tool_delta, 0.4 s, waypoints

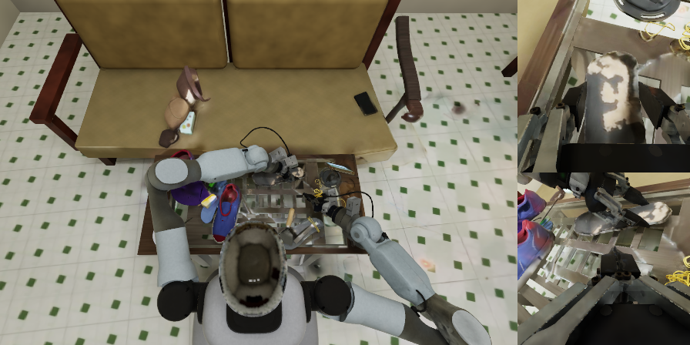R 198 1055 409, -58 50 64, 81 43 40, 0. L 182 1135 542, 63 76 15, 25 -1 -97, 55. Camera 1147, 1 90 43, 100 -1 0

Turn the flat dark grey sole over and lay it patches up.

R500500500500500500500 L499499502500500500480
